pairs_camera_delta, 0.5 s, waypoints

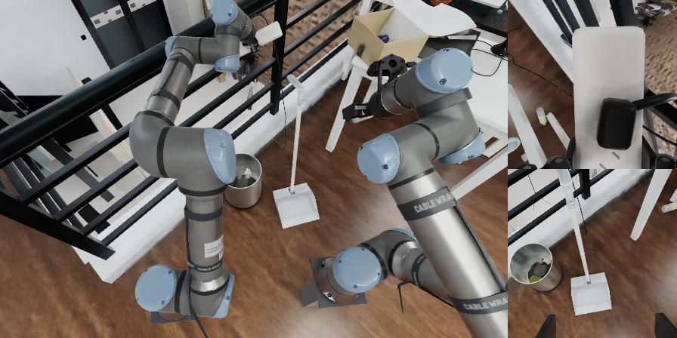R 309 -150 743, -5 5 100, 100 -8 6, 87. L 9 -504 1014, 31 -19 93, -34 -94 -8, 55. Camera 1529, -1 -53 -85

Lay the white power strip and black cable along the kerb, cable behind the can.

L: position x=-130 y=+164 z=+87 rotation rx=-8.5 ry=-3.7 rz=-4.5 grip=-41
